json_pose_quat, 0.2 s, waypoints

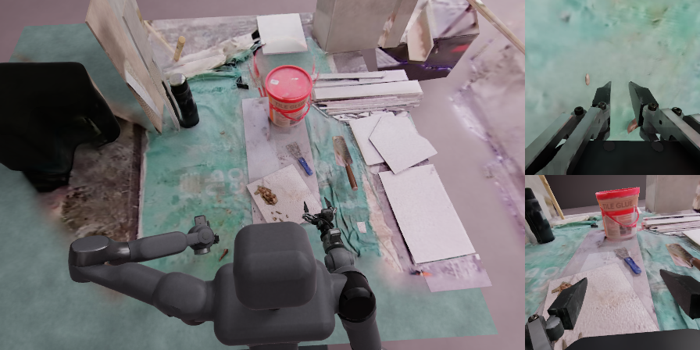R 419 -214 197, 95 14 -28, 15 -99 0, 88. L 304 250 56, 24 4 -97, 17 -99 0, 22. Camera -103 18 1442, 47 -1 -88, -5 -100 -2
{"right": {"position": [0.419, -0.214, 0.197], "rotation": [0.045, -0.798, -0.061, -0.598], "gripper": 0.088}, "left": {"position": [0.304, 0.250, 0.056], "rotation": [0.010, -0.989, -0.082, -0.121], "gripper": 0.022}}

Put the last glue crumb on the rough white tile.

{"left": {"position": [0.297, 0.265, 0.051], "rotation": [0.011, -0.990, -0.082, -0.118], "gripper": 0.023}}
